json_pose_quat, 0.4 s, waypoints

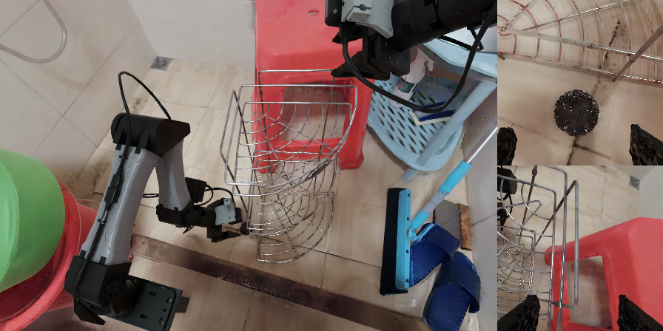R 418 -18 594, 22 69 -69, 91 10 40, 53. L 259 197 77, 22 -62 -75, -94 -33 -1, 76. Camera 51 0 885, 45 22 -87, 25 -96 -12
{"right": {"position": [0.418, -0.018, 0.594], "rotation": [0.129, -0.557, -0.732, -0.371], "gripper": 0.053}, "left": {"position": [0.259, 0.197, 0.077], "rotation": [0.201, 0.762, -0.543, 0.290], "gripper": 0.076}}

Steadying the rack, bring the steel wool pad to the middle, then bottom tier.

{"right": {"position": [0.415, -0.016, 0.594], "rotation": [0.140, -0.554, -0.733, -0.368]}, "left": {"position": [0.254, 0.193, 0.077], "rotation": [0.215, 0.757, -0.545, 0.290], "gripper": 0.075}}
